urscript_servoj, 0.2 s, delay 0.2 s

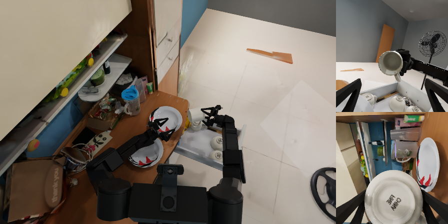R joints -37 20 11 -58 -116 -4 74, 574 -166 162, 29 96 5, 0 5 -100, 81. L joints 35 -30 -57 82 56 -24 21, 481 24 164, 49 -82 30, -87 -43 23, 99. Camera -141 -5 1199, 57 4 -82, 7 -100 0
servoj([-0.6506, 0.3475, 0.1944, -1.0185, -2.0159, -0.0713, 1.2907]) # right
rq_move(48) # right
servoj([0.6071, -0.5234, -0.9922, 1.4271, 0.9821, -0.4204, 0.3617]) # left
rq_move(3) # left

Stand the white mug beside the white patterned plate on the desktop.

servoj([-0.6087, 0.2936, 0.1417, -1.0925, -2.0993, -0.1497, 1.2331]) # right
rq_move(152) # right
servoj([0.6211, -0.4312, -0.9762, 1.3930, 1.0869, -0.3906, 0.3080]) # left
rq_move(0) # left
